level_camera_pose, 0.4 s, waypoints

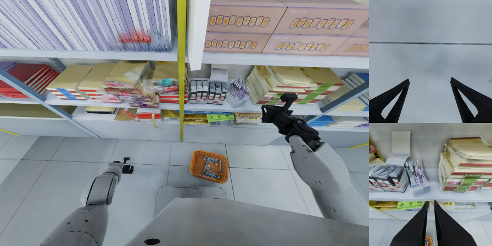R 409 418 355, 2 37 93, 100 1 -2, 14. L -513 1104 157, 0 100 0, 100 0 -1, 89. Base. Camera 1153, 1 85 53, 100 -1 0
R602604339502537593600501498014 L372776289500600500600500499089 B500500500

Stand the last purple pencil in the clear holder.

R602603339501537593600499499014
